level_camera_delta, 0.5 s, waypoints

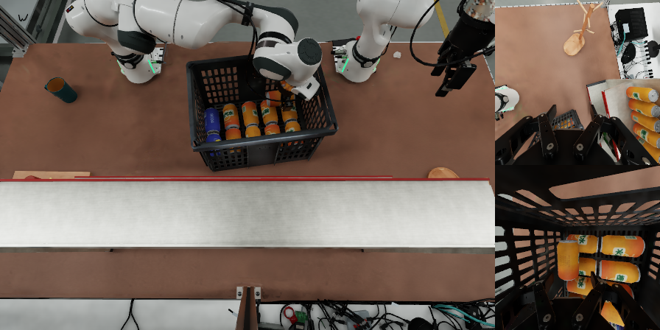R 120 840 573, -9 96 27, 15 28 -95, 81. L 478 536 399, 7 97 -24, -25 -21 -95, 77. Camera 1019, -1 95 32, 100 1 0

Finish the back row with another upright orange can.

R506501514508502501499 L500500500500500499500
